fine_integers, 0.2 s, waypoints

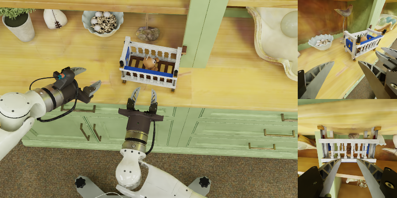R 527 -15 94, 98 -18 -3, 18 98 0, 38. L 561 166 140, 67 -56 -49, -64 -77 -1, 61. Camera 85 -26 1048, 40 0 -92, 0 -100 0
52728,-1525,9432,1491,15948,-1390,3811,56096,16562,14010,23011,-8476,13562,6132

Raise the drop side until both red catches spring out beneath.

52618,-1427,9618,1458,15927,-1371,3908,56096,16564,14006,23014,-8477,13560,6176
